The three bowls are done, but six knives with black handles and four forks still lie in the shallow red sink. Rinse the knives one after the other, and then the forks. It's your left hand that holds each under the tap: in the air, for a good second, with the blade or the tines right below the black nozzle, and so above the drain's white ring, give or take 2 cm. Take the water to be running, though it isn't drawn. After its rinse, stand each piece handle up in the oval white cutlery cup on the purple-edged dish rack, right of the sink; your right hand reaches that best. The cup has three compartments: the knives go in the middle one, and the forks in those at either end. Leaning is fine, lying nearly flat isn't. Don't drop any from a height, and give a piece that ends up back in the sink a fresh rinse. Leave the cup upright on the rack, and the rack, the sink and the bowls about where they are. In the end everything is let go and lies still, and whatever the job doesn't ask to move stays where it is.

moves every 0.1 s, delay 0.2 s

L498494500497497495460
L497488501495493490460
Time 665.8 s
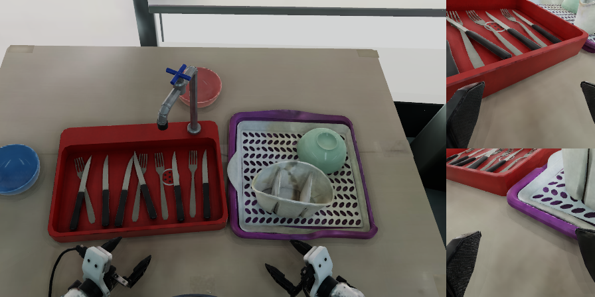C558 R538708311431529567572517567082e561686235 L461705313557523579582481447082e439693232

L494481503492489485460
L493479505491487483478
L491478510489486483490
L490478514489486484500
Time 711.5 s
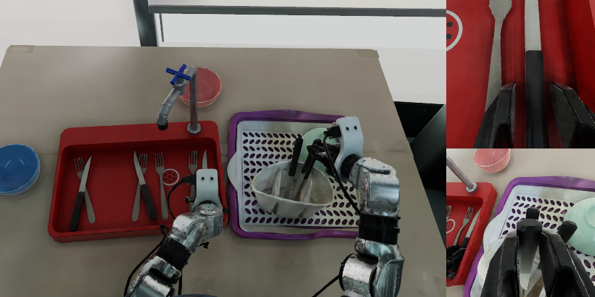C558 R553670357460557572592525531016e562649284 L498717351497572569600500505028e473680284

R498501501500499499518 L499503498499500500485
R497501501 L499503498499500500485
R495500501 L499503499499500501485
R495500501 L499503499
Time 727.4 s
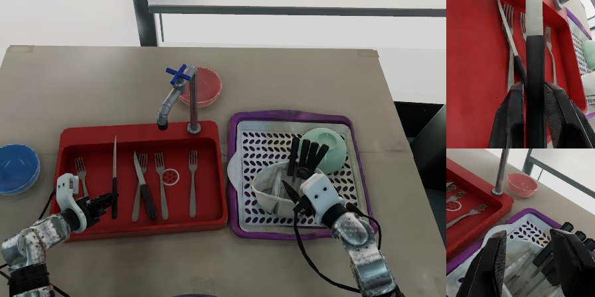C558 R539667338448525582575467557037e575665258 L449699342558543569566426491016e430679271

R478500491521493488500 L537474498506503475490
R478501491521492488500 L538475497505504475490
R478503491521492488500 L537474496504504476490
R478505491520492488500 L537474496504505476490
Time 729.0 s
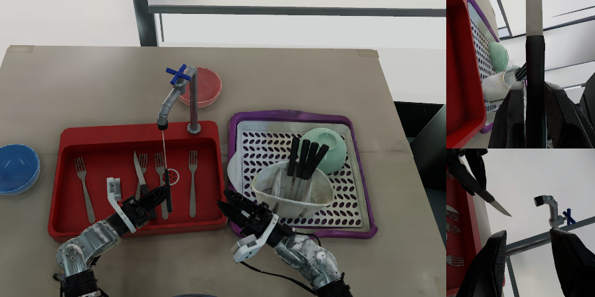C558 R505673329417485554526404513037e564680265 L478684340576494565509402481016e447691270

R469525499516489490500
R467524501515489490500
R477519501510493493500
R481514502507496494500
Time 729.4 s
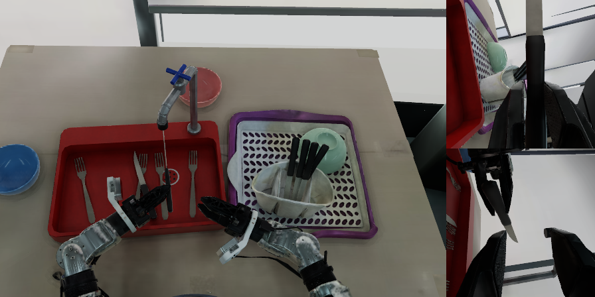C558 R493680329408484536514401492037e557681274 L478684340576493565509402480016e447691271

R481509503505497496500
R478506504505497497500
R484506505504498498500
R490505504
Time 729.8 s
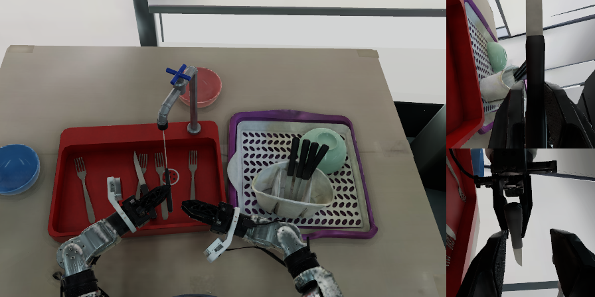C558 R484684329404488527508402483037e551680280 L478684340576493565508402480016e447691271

R491503504
R492501503501501500500
R492499503
R492499503
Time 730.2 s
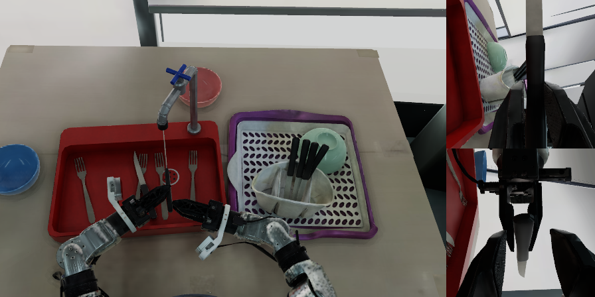C558 R480685330404489525506402481037e547679282 L478684340576493565509402480016e447691271

R492499504501500500500
R492499504
R495500503
R497500501
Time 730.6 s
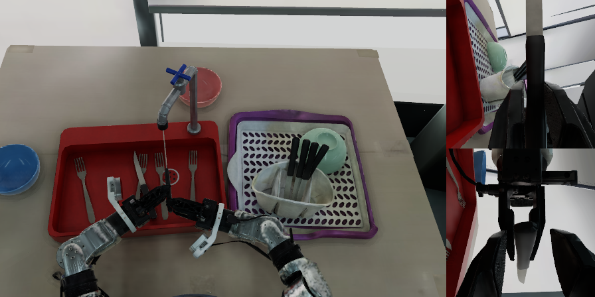C558 R477685331404489524506402479037e545679284 L478684340576493565509402480016e447691271

R499499501
R499498501500500501463
R499498501500500501463
R499498501500500501476
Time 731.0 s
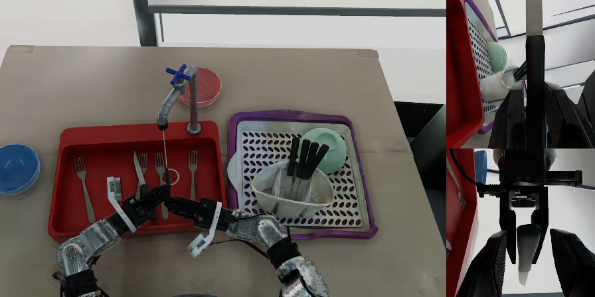C558 R476685331404489524505402479037e544679284 L478684340576493565509402480016e447691271

R500498500500500501484
R500498500500500501484
R500498500500500501484
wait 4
L500501500500500500521
L500501500500500500521
L500501500500500500516
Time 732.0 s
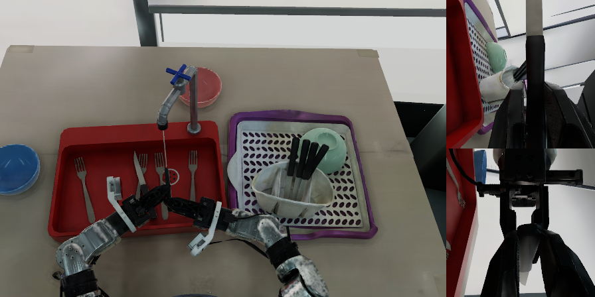C558 R476685332404489524506402479017e543678284 L478683340576493565508402480017e446691271

hold
hold
hold
hold
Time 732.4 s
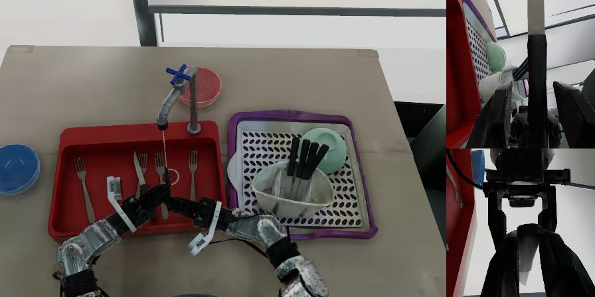C558 R476685331404488524507402479017e543678284 L478683340576493565508402479035e446691271

R508496499495502502490
R517490499489503504490
R525481499484504508490 L498504501499498505500
R526475500482504510490 L496507502498496510500
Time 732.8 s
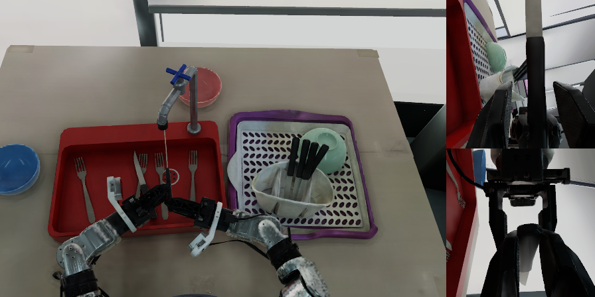C558 R477685331404489526507402483017e545679283 L478683340576493565508402479035e446691271

R526472501481504512490 L494509502497495515500
R526472501481504512490 L493509503497494516500
R525472502481504512490 L492508503497493516500
R525473504480505511490 L492509503497493517500
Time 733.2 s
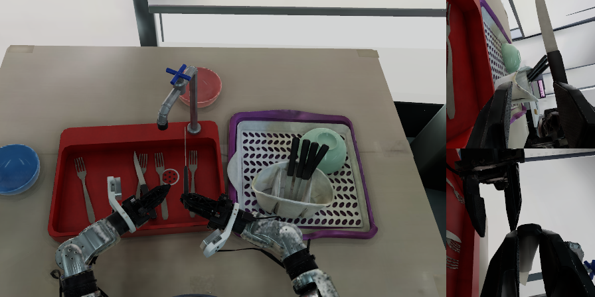C558 R485679331407487534515401502017e550681279 L478686341574503567519403483035e446691270

R524473505480505511490 L492509504497493517500
R523475505480504511490 L492509504497493517500
R522475505480504511490 L492510504497494517500
R521476506479504511490 L493509504497494517500
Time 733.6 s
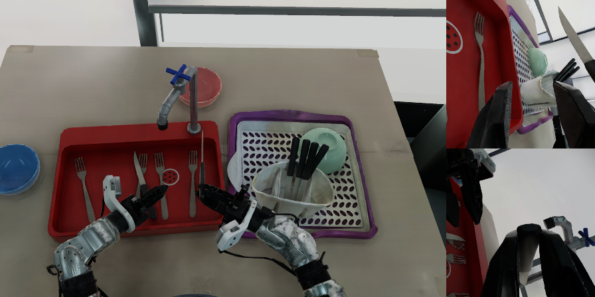C558 R494670332411485543529408527017e556682274 L474690342565523573542410490035e447691270

R521477506479504511490 L492510505496494518500
R521478507479504511490 L491509506496493518500
R521479507479504510490 L492509506496494518500
R520479507479504510490 L491509506496493518500
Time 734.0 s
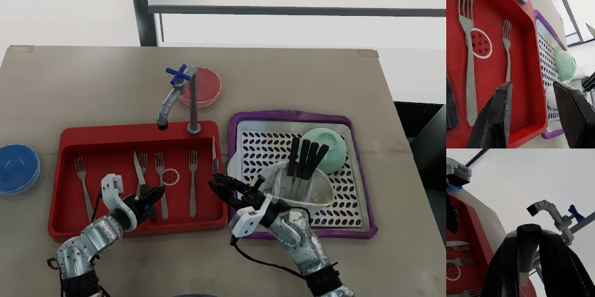C558 R500662334415485551541422546017e560680271 L472694343554538575560420498035e447691271

R521480508478504509490 L491509506495493518500
R522480508479504509490 L490509506495493518500
R525481509479506509490 L490509506495493518485
R526482508479507508490 L490509506494493518485
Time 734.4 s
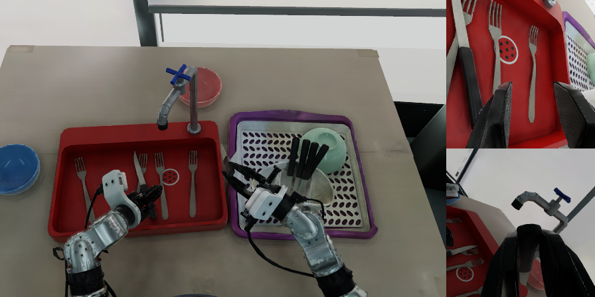C558 R507654337419489557552441562017e564676271 L469697345538553576575435507035e448690273

R529482509478508507490 L491509506494493518491
R531483509478509506490 L491510506494493518500
R534486510478510506490 L492510505494493518500
R538489512478512505490 L492510504493493518500
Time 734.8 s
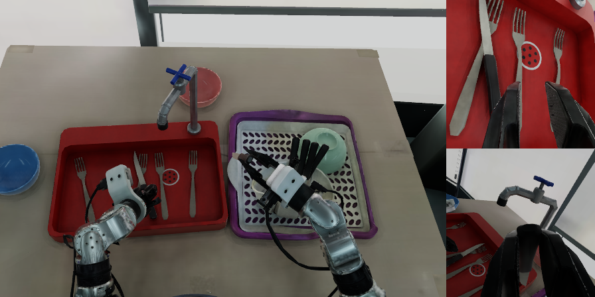C558 R515648339424498564560463571017e567669272 L466700347521564574586452517021e450688277

R542491512479513503490 L493509503493493518500
R543493512479513501490 L493509503494494518500
R532497509485510501490 L495506502496496513500
R529501508487509500490 L496504501497496511500
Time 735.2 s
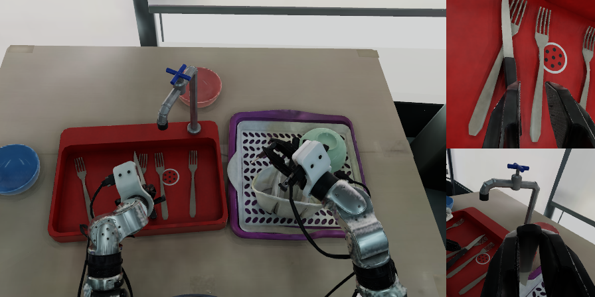C558 R524643342430509571569481570017e569661274 L464703348504571570592469526021e453686279

R527504507488509499490 L497503501497496510500
R529501508490510497490 L498502502497496510500
R526502507491509498490 L498501502498497509500
R519504505494507498490 L498500501499498506500
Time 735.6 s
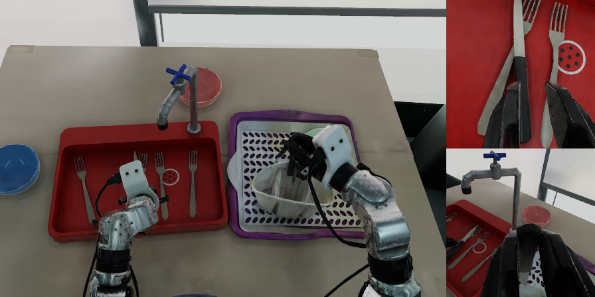C558 R534641344438522575576492565017e570653275 L463706348490575565594485532021e455685281

R518503505495506498490 L498500501499498505500
R517502504496506498490 L499499501499498505500
R519501505496506498490 L499499502499498505500
R518503504496506498490 L499499501499498505500
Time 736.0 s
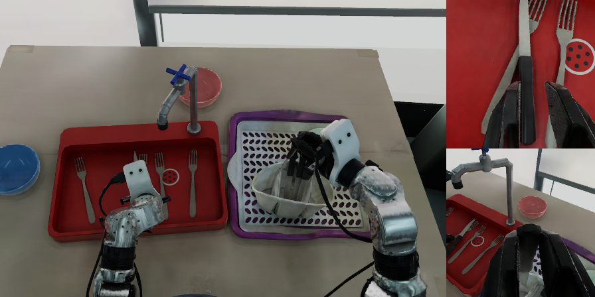C558 R537641345441528576578495563017e570650275 L463707348484576563594491534021e456685282

R518502505496506498490 L499499501499498505500
R518501504496506498490 L499499501499498505500
R516502504497506498490 L499498502500499505500
R514503503498505498490 L499498502501499503500
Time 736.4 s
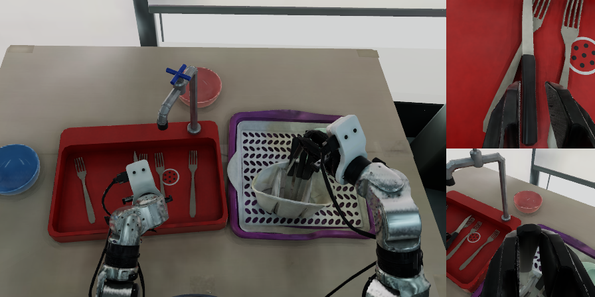C558 R540641346444532576580497560017e570648275 L462708348480576561593496536021e457684282

R510502502499504499490 L500497502
R510500502499504499490 L500496502
R509499502500503499490 L500497501
R508499502500503499490 L500497501
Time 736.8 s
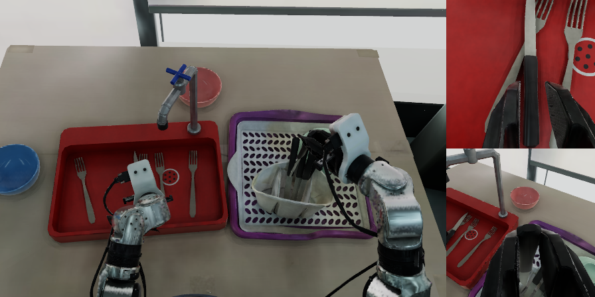C558 R542642346446535577581497558017e570646275 L462708348477576560593499537021e458684283

R507500502 L500497501
R504500501 L500498501
R502500500 L500498501
hold
